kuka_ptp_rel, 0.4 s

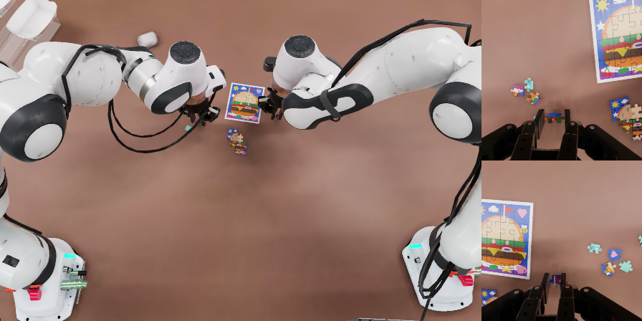R joints 22 28 20 -122 -11 150 54, 416 -112 39, 1 8 -100, -6 -100 -8, 19. L joints -32 28 -14 -121 9 147 -31, 409 121 36, -1 -1 -100, -34 -94 1, 28. Camera -187 17 1302, 34 -1 -94, -3 -100 0

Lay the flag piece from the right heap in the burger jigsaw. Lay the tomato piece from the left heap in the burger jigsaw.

R: PTP_REL {A1 8.84, A2 4.46, A3 -2.03, A4 7.70, A5 -0.20, A6 -2.87, A7 8.66}
R: GRIP(19.0)
L: PTP_REL {A1 -6.90, A2 -2.41, A3 5.08, A4 -3.88, A5 -5.03, A6 2.28, A7 -29.05}
L: GRIP(27.0)
